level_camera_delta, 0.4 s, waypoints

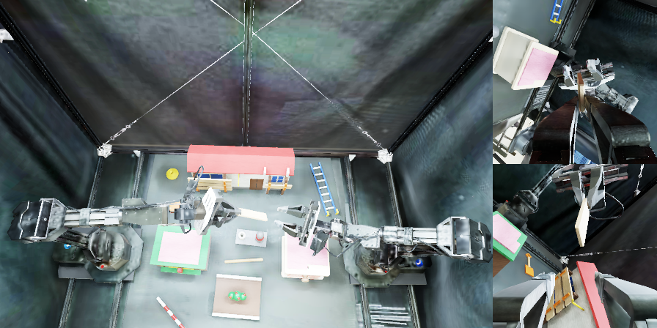R 120 976 291, -97 -4 22, 18 -74 65, 38. L -9 911 280, 84 49 21, 36 -81 46, 5. Camera 1238, 2 90 43, 100 -2 0

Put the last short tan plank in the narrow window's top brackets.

R498490480531492535501 L502503499500500501495
